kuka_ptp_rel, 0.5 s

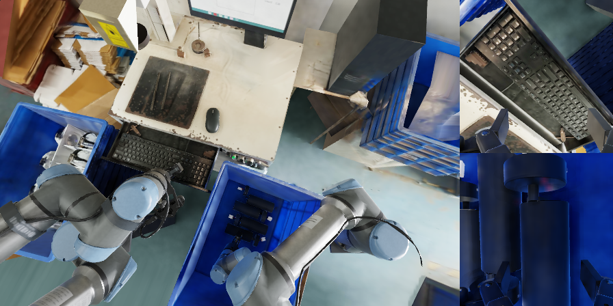R joints 33 -162 -104 -34 83 238, -78 -51 -374, 36 -33 -87, -83 32 -47, 71. L joints -132 -64 -136 -63 106 106, 198 223 174, 28 12 -95, -53 85 -5, 78. Camera 102 1 868, 24 0 -97, 0 -100 0

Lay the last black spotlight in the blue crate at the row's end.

R: PTP_REL {A1 -3.76, A2 19.27, A3 -15.43, A4 -2.38, A5 2.73, A6 12.12}
R: GRIP(71.4)
L: GRIP(77.4)
